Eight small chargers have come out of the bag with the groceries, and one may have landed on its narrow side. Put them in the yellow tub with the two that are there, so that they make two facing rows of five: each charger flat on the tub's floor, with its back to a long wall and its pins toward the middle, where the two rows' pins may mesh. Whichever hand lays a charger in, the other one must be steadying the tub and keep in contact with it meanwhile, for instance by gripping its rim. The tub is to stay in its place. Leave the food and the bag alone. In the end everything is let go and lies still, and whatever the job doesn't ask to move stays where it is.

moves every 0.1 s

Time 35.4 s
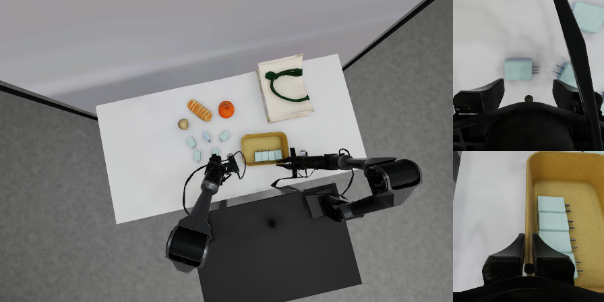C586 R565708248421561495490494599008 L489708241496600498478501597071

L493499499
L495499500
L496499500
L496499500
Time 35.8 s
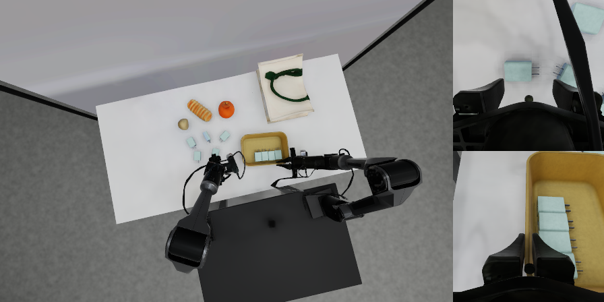C586 R565708248421561495490494599008 L489708241495600498478501598071

L496499499
L496500499
L497500500
hold
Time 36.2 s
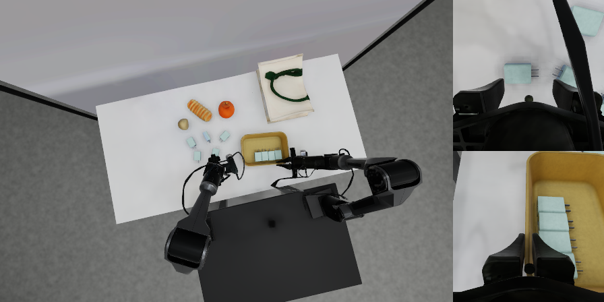C586 R565708248421561495490494599008 L488708241495600499479500598071

hold
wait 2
L504507492
L506513486
L506514486
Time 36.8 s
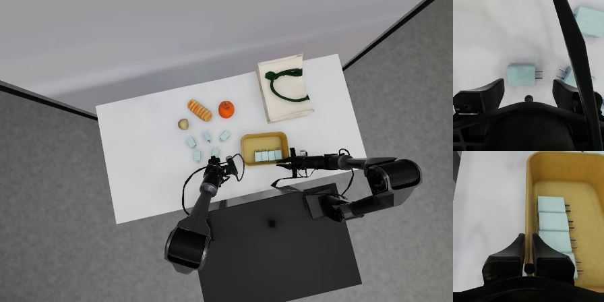C586 R565708248421561495490494599008 L488710238495600499479499598071

L506515491
L505516495
L504517495
L503516495
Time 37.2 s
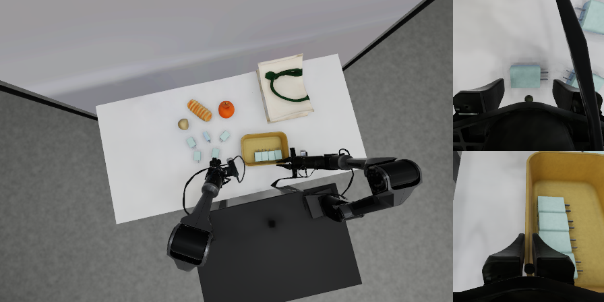C586 R565708248421561495490494599008 L489714237495600501479498598071

L502514496
L502513496
L502513497
L502510496
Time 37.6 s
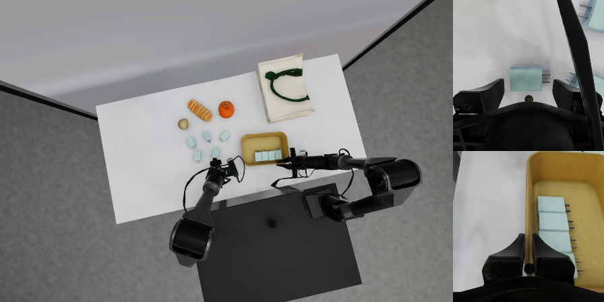C586 R565708248421561495490494599008 L489717237495600501479498598071

L502509497
L501509496
L501508496
L501506496
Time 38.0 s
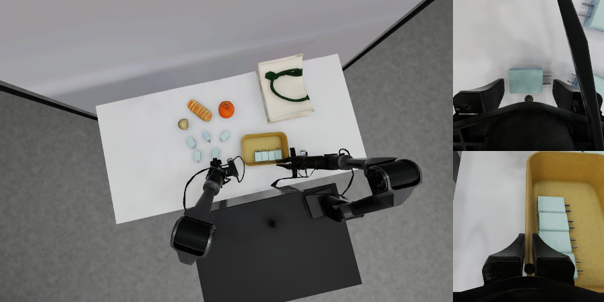C586 R565708248421561495490494599008 L489718237495600501479498598071

L501505497
L501504496
L501503497
L501502498
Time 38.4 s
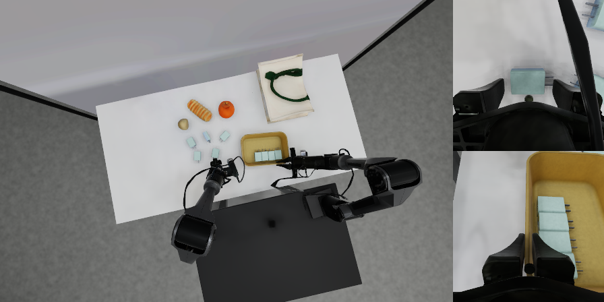C586 R565708248421561495490494599008 L489719236495600500479499598071

hold
hold
hold
hold
L501500500500500501470
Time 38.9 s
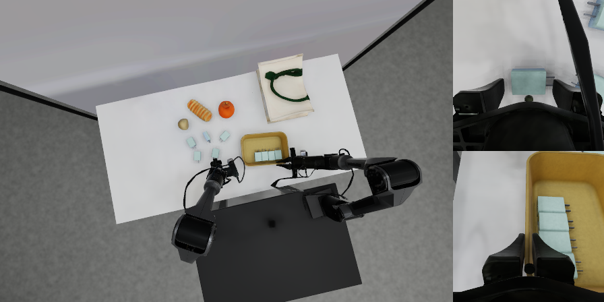C586 R565708248421561495490494599008 L489719236495600499479499598064

L500500500500500501470
L500500501500500501483
L500500500499500500494
L500500500499500500494
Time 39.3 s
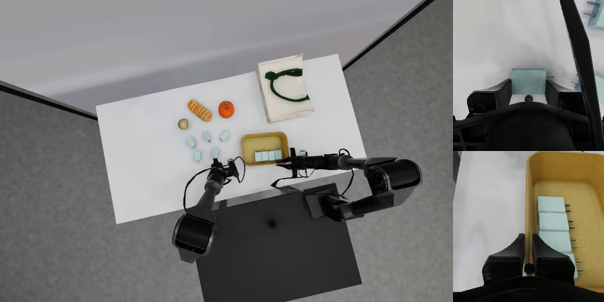C586 R565708248421561495490494599008 L490719236494600500479499598047

L500500501500500500494
L500488501500500500504
L500477500
L504459502
L509446505499500499500
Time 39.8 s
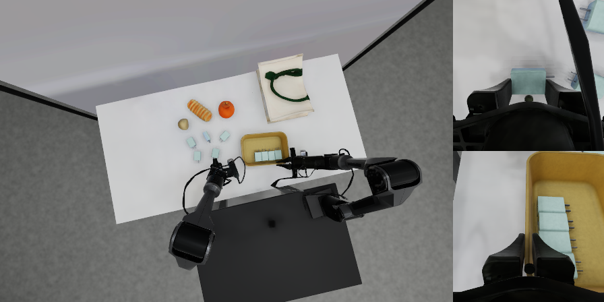C586 R565708248421561495490494599008 L489712236493600499480500598047

L524447512498501499500
L536454516497502499500
L543468518497502498500
L543479517497501498500
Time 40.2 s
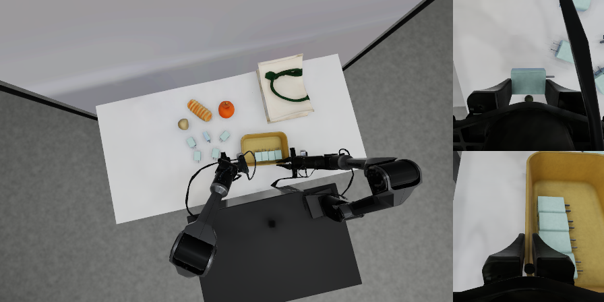C586 R565708248421561495490494599008 L500699243493600498484501599047

L538488514496500499500
L537492514496501499500
L538493515496501499500
L537494515496501498500
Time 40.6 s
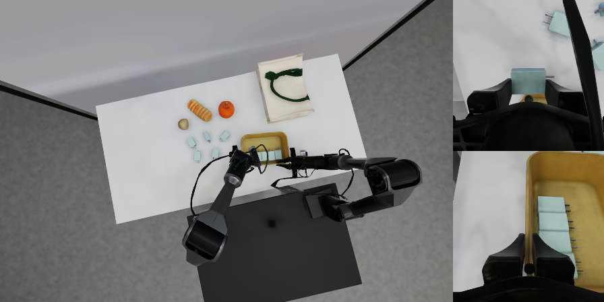C586 R565708248421561495490494599008 L512697250493600495486504599047

L539495515498500497500
L540495516500501496500
L539495515501501496500
L538501514500501496500
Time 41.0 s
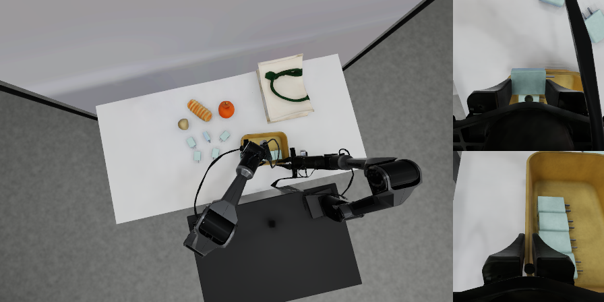C586 R565708248421561495490494599008 L524697256496600496488504599047

L536507512499501497500
L528507508499500497500
L518511502498500498500
L510513497
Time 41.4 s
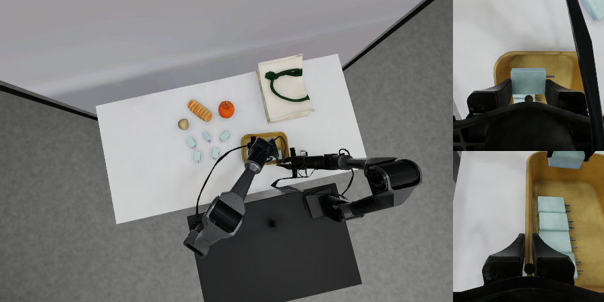C586 R565708248421561495490494599008 L531702259497600494490505599047

L507515496497500500500
L507513497
L507511498
L507504500
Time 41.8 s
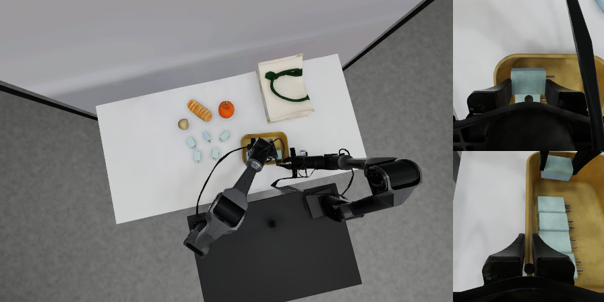C586 R565708248421561495490494599008 L531707257495599491491508599047

L506502500500499498500
L505503499499499499500
L505505498498499499500
L505505498498499499500
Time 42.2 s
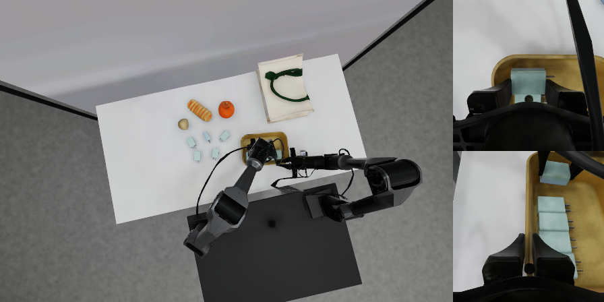C586 R565708248421561495490494599008 L531710257494599490490510599047

L506503499498499499500
L506500500
L505497499
L504495498
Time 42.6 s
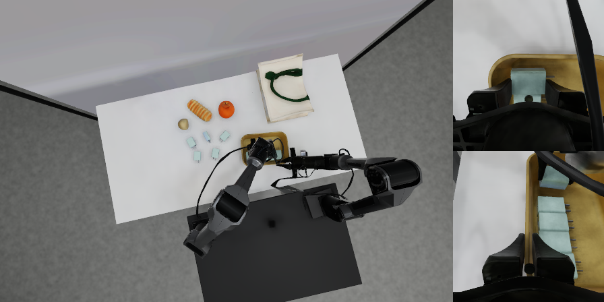C586 R565708248421561495490494599008 L532712257494599489490510599047

L504495498
L504495499
L504495498
L504495499
L503496500
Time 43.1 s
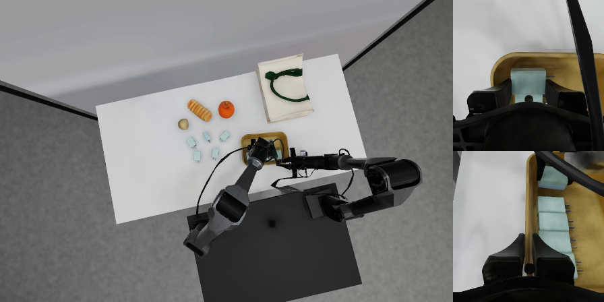C586 R565708248421561495490494599008 L532712257494599488490512599047

L502496501
L501497501
L500498501
L500498501
hold
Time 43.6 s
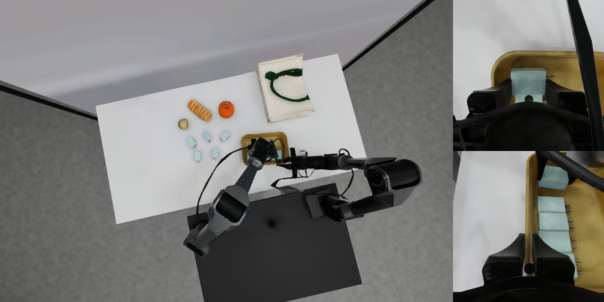C586 R565708248421561495490494599008 L533711257495599488490511599047

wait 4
L501503500
L502506500501500500500
L502509500
L502512499
L502514499
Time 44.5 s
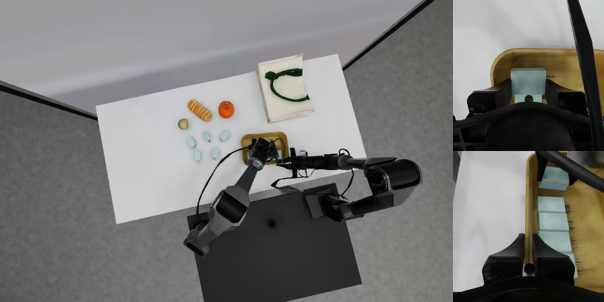C586 R565708248421561495490494599008 L533711257495599489490510599047

L502517498
L502517498
L502516498
L502514499
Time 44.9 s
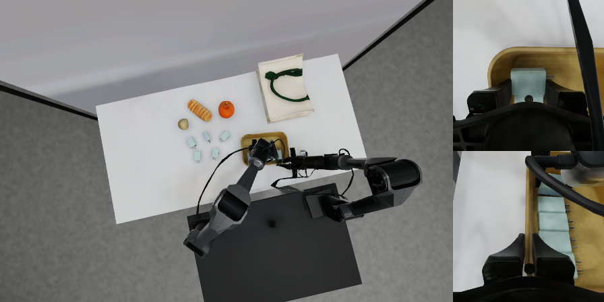C586 R565708248421561495490494599008 L534714256495599488490511599047

L502513500
L502512500
L502510501
L502509501
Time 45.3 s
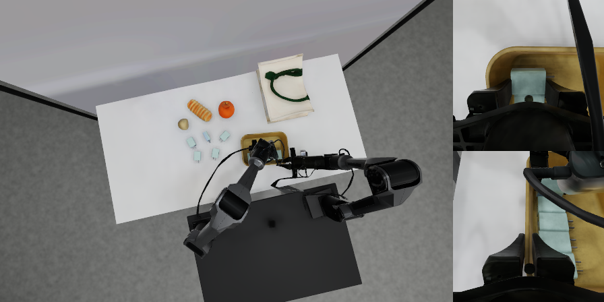C586 R565708248421561495490494599008 L534716256495599488490511599047

L502508501
L502507501
L502507501
L501507501
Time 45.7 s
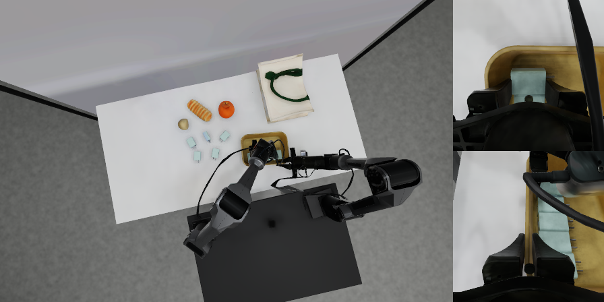C586 R565708248421561495490494599008 L534717256495599488490511599047

L501505501
L500503501500500500514
L500501501500500500507
hold
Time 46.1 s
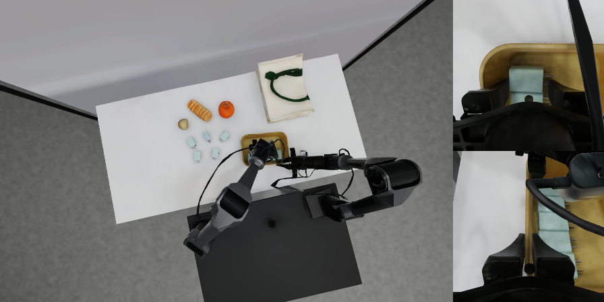C586 R565708248421561495489494599008 L535718257495599489490510599055

hold
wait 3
L498488500
L496475501
L490458504502499499500
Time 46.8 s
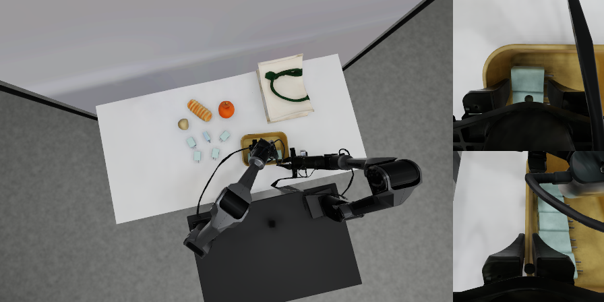C586 R565708248421561495489494599008 L535716257495599489490511599054

L484445509504498497500
L471456512503496496517
L459474511501494497517
L456489508499493498509
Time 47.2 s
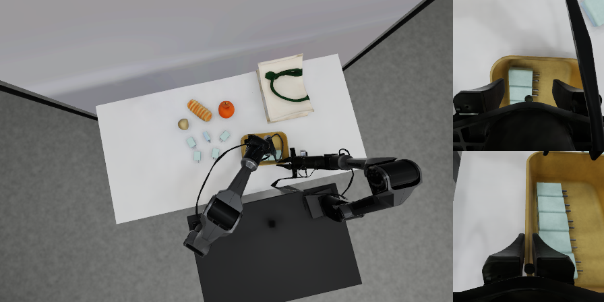C586 R565708248421561495489494599008 L527702261499600493485507599070

L456496507499493497500
L457497508501493496500
L457497510503493495500
L457498511504492495500
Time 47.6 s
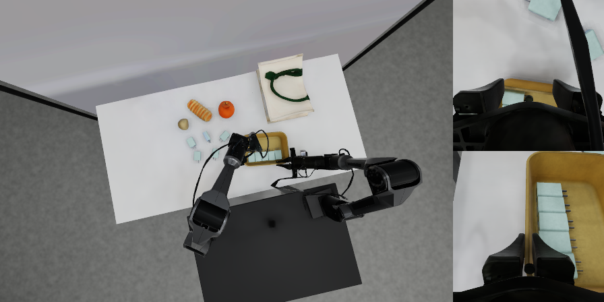C586 R565708248421561495489494599008 L513702262503600492477508597070

L457499511504492495500
L457500510504492495500
L457502510504493495500
L457503510504493495500
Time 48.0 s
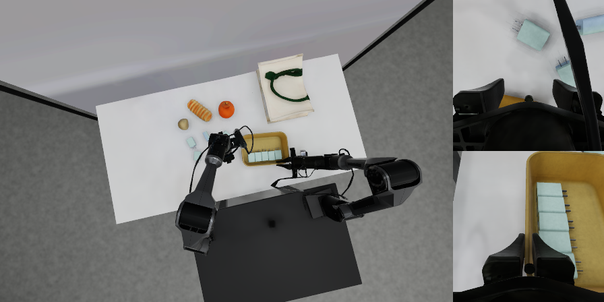C586 R565708248421561495489494599008 L499703265509600496469506595070

L457503510505492495500
L457503510505492495500
L456503510505492495500
L457503510505493495500
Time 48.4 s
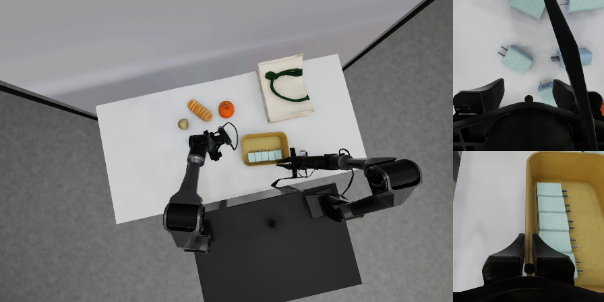C586 R565708248421561495489494599008 L485705268514599502460504592071

L456503509505493495500
L456503509505492496500
L457504508505492496500
L460506507504493496500
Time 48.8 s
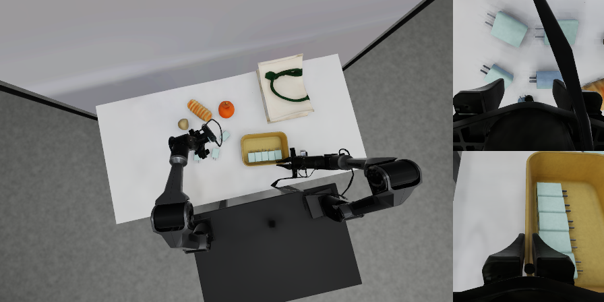C586 R565708248421561495489494599008 L470706272518598509452501588071

L465507505502495497500
L471506504502497498500
L477503505502498498500
L481501504502498498500
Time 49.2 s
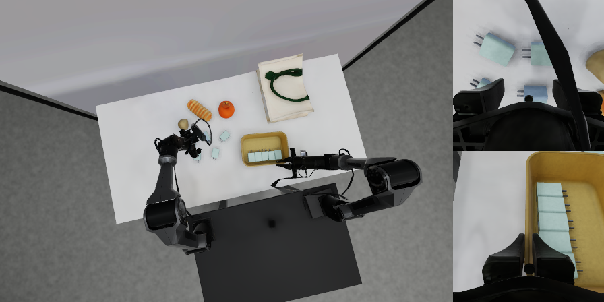C586 R565708248421561495489494599008 L461708273520597512449500586071

L487501503
L489501502
L490501502
L490501502
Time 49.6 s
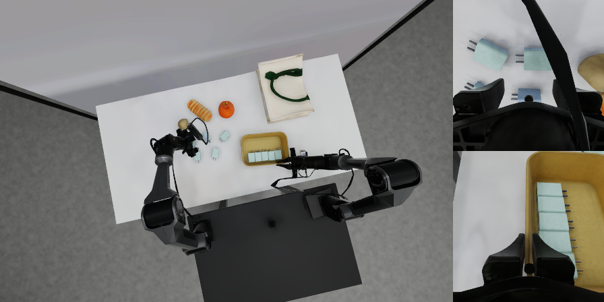C586 R565708248421561495489494599008 L458708274521597513448499586071

L490501501
L490501500
L489501499
L493501498
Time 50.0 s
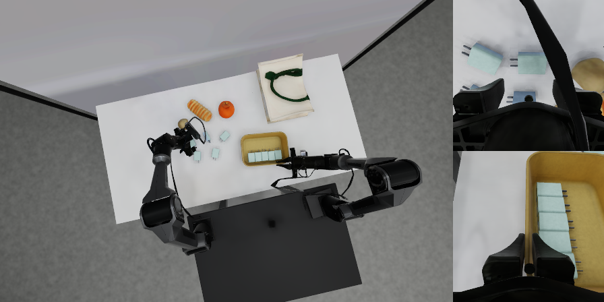C586 R565708248421561495489494599008 L455708275520597514448499585071

L496500498
L498500498
L499500497
L499500497
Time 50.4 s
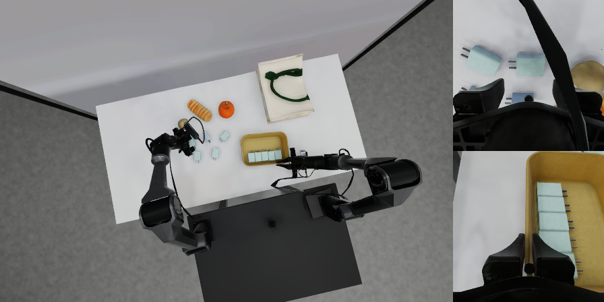C586 R565708248421561495489494599008 L454708275520597514448499585071

L499500497
L499500497
hold
hold
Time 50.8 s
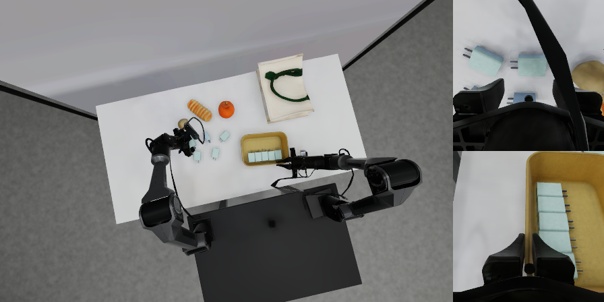C586 R565708248421561495489494599008 L455708274521597513448500585071

hold
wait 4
L497508501500499500500
L495515503
L494516503
